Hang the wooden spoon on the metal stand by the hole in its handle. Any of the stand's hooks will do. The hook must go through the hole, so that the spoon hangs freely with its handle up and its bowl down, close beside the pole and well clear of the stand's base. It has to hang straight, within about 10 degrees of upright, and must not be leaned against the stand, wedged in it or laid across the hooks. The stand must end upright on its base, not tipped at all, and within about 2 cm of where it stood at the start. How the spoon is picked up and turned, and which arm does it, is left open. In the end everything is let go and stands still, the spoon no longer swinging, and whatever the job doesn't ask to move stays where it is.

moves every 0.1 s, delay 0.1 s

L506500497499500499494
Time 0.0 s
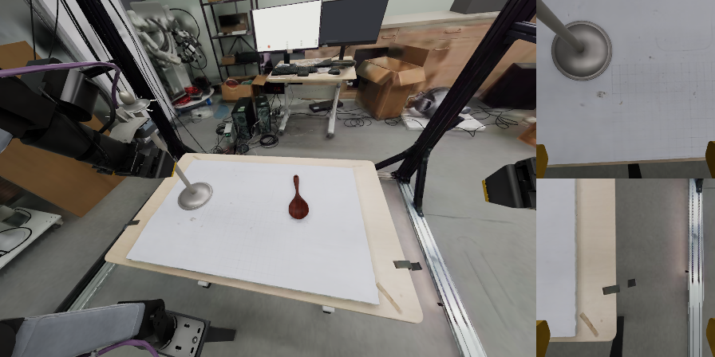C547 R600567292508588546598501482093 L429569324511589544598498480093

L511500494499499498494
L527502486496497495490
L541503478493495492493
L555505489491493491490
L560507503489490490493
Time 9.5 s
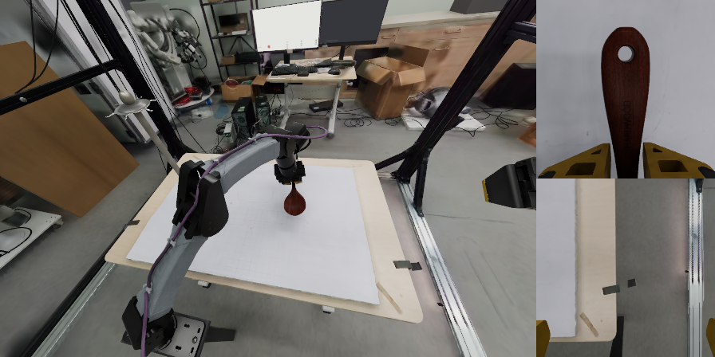C547 R600567292508588546598501482093 L517627359518596522598482495015

L500503500
L500503500
L498497500501500500490
L497491500
L492475505507501499490
L488459510512502498490
L480441517521503498490
L477425528529503496490
L473419533535503496490
L469420538538502497490
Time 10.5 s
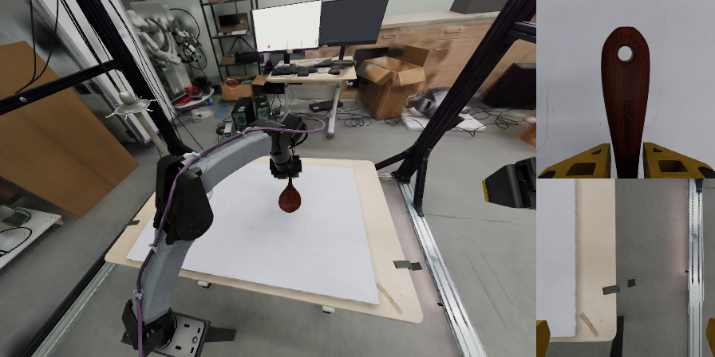C547 R600567292508588546598501482093 L512612360522591536597482486015

L462427536539500499490
L460430533539498500490
L458430527539497500490
L457426524540495500490
L453423518540493500490
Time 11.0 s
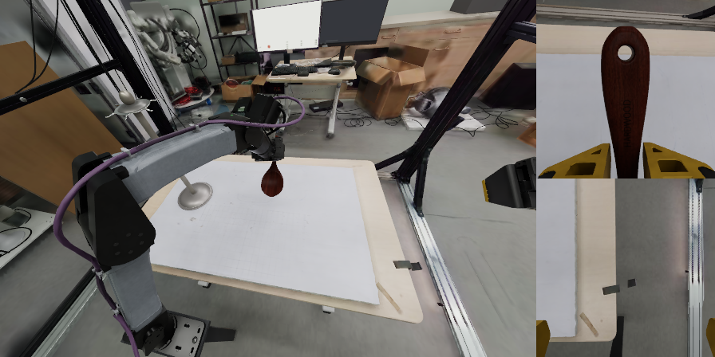C547 R600567292508588546598501482093 L498592365522572566597490479015

L449422513541492500490
L446425506540490501490
L443427500539489501490
L442429493538487501490
L440432487537486501490
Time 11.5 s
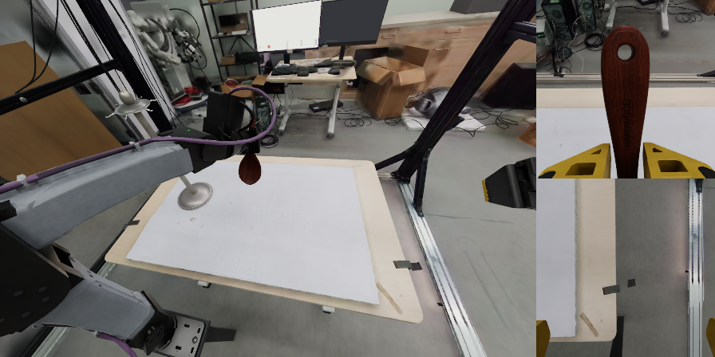C547 R600567292508588546598501482093 L478572363514540591599501485015

L438436480536484501490
L436439475536483500490
L435445469534482500490
L434449464533481499490
L437454462531481499490
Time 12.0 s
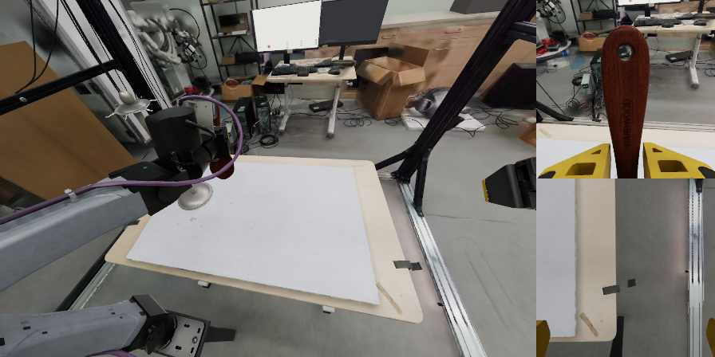C547 R600567292508588546598501482093 L459560353499512599600507500015

L440459460529481498490
L448467464525483498490
L455473467522485497490
L465479475517488497490
L473483480514490497490
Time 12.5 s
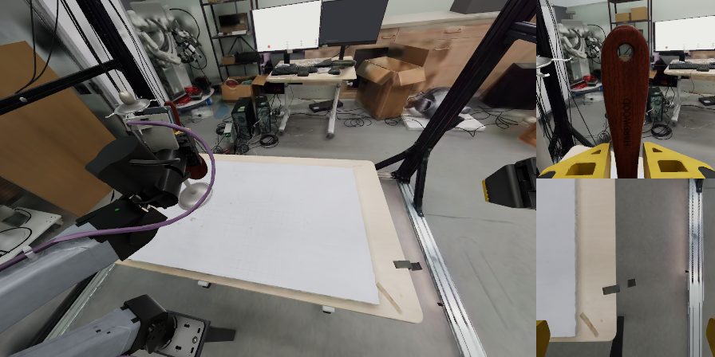C547 R600567292508588546598501482093 L443552341483488598598505517015

L480486487510493498490
L485490490508495498490
L488492492507496498490
L489494493506497498490
L489494493506497498490
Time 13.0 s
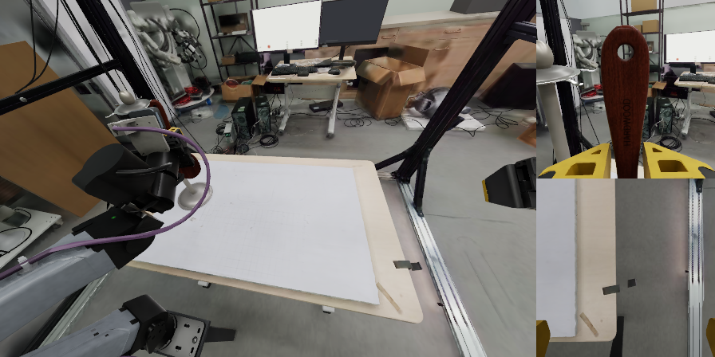C547 R600567292508588546598501482093 L441550339480484597598504521015

L489494494505497498490
L491494495505498498490
L494494496504498498490
L498496498503499499490
hold
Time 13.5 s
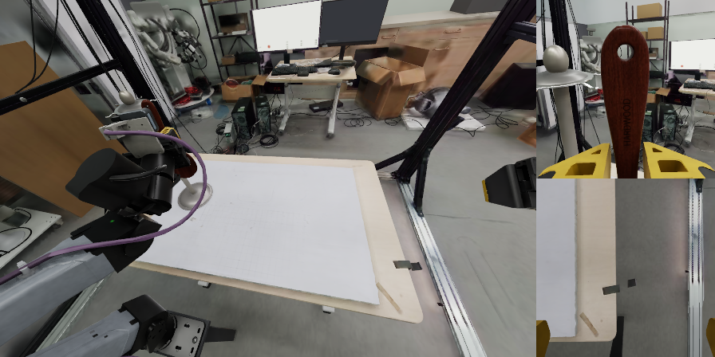C547 R600567292508588546598501482093 L438549338477480595597501524015

hold
L501502501
L501503501
L501503501
L501503501
L501502501
L501502501
L501502501
L501502501
L501502501
L501502501
L501502501
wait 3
L495503501499498500490
L490505500499496500490
L479509500499492500490
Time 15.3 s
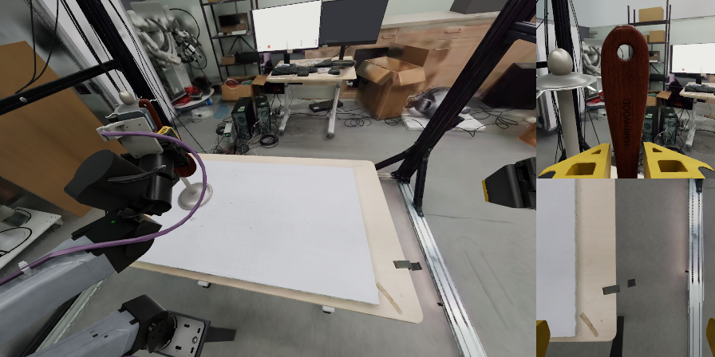C547 R600567292508588546598501482093 L437549338476480595597501525015

L470513499500489500490
L464513497501487499490
L465509496502487499490
L475501496504491498490
L478497497505492498490
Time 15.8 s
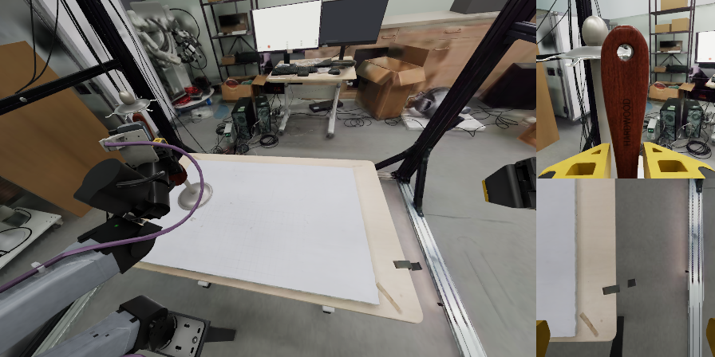C547 R600567292508588546598501482093 L426557338463483591592504538015

L480497499504492498490
L480499500504492499490
L486499500503494499490
L488498501503496499490
L489495502504497499490
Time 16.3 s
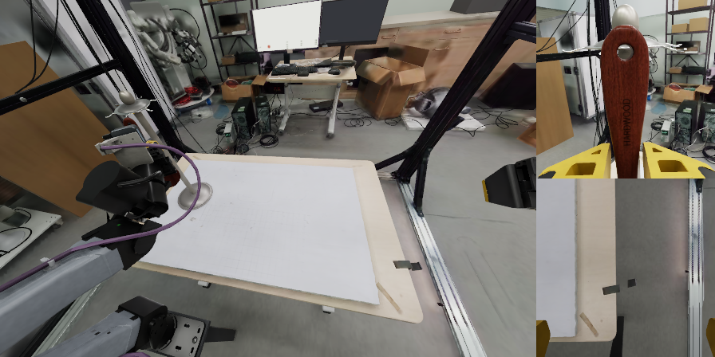C547 R600567292508588546598501482093 L420558339457482588589504544015

L489495503504498499490
L491496504503500499490
L495495504504501499490
L497494505504502499490
L498494507504502499490
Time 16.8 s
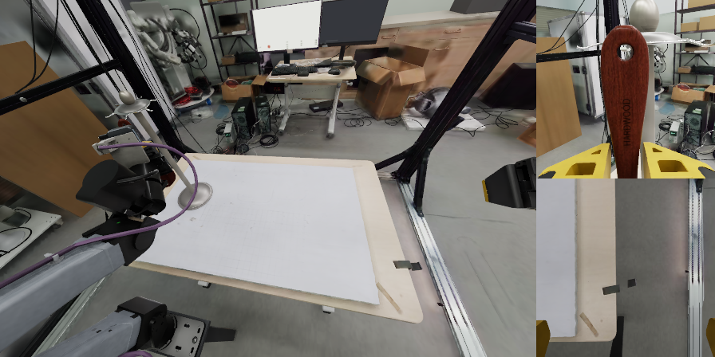C547 R600567292508588546598501482093 L416559340453482587588504548015

L499493505504502499490
L500491503505502498490
L501489501505502498490
L501489501505502498490
L501489500505502498490
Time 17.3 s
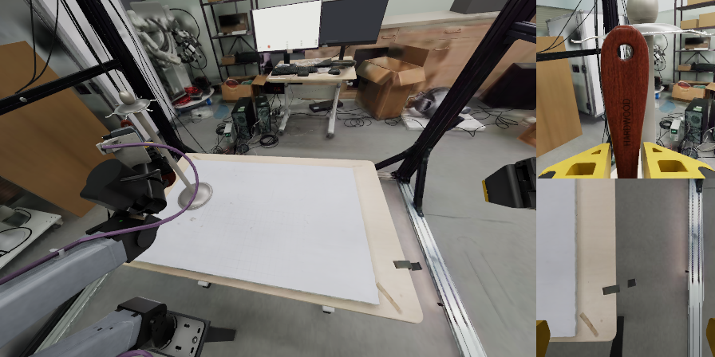C547 R600567292508588546598501482093 L416560341454483587588505548015

L501489500505502498490
L500489500505502498490
L500490500504501498490
L500492500503501498490
L501493500
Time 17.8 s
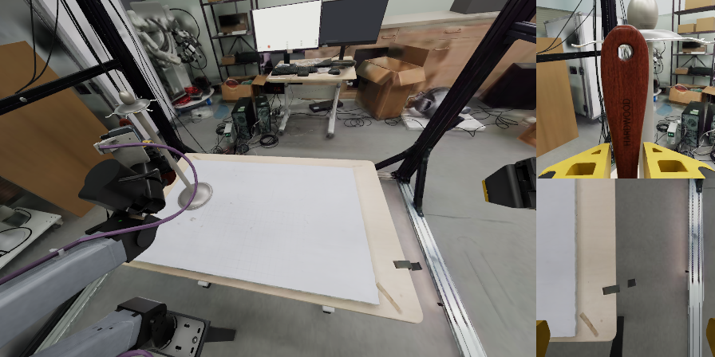C547 R600567292508588546598501482093 L416559341455482587588503547015

L500494500
L500496500
L500498500
hold
hold
